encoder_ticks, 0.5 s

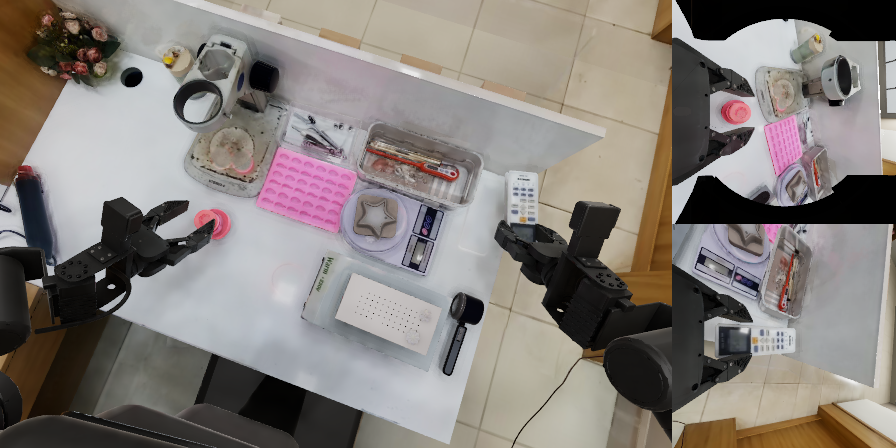R joints -81 -86 104 -115 -95 28 -19, 459 -361 102, 56 14 -82, 24 -97 0, 61. L joints 68 58 22 -152 59 29 29, 272 244 106, 68 -18 -71, -26 -97 0, 62. Camera 239 -54 780, 16 6 -99, 33 -94 0
1121,1071,3235,740,971,2364,1834,61,2816,2704,2299,315,2715,2374,2383,62

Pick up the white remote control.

1116,1073,3232,714,1003,2383,1861,48,2795,2741,2304,318,2725,2389,2357,84
